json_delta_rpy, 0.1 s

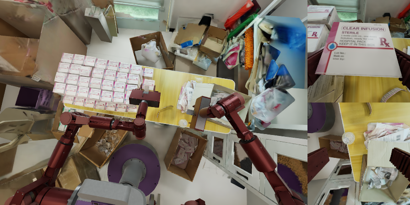R 494 -332 258, -1 0 -100, 99 -11 -1, 92. L 624 -46 229, 74 2 -68, 4 -100 1, 74. Camera 428 -113 1022, 13 2 -99, 16 -99 0

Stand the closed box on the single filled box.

{"left": {"position": {"x": 28.6, "y": 2.8, "z": -0.3}, "rotation": {"roll": 0.0, "pitch": -0.2, "yaw": 1.3}, "grip": 0.75}}
